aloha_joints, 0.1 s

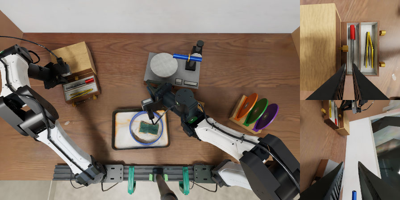R joints 37 89 35 43 -11 -82, 340 41 191, 67 72 -20, 26 3 97, 33. L joints 33 134 119 -78 25 105, 409 439 93, 19 -37 -91, -94 -35 -6, 16. Camera 64 35 786, 34 0 -94, 0 -100 0
[0.571, 2.346, 2.076, -1.355, 0.433, 1.832, 0.16, 0.648, 1.561, 0.618, 0.748, -0.187, -1.432, 0.35]

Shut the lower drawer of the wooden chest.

[0.585, 2.231, 1.885, -1.261, 0.465, 1.746, 0.16, 0.648, 1.561, 0.618, 0.748, -0.187, -1.432, 0.37]
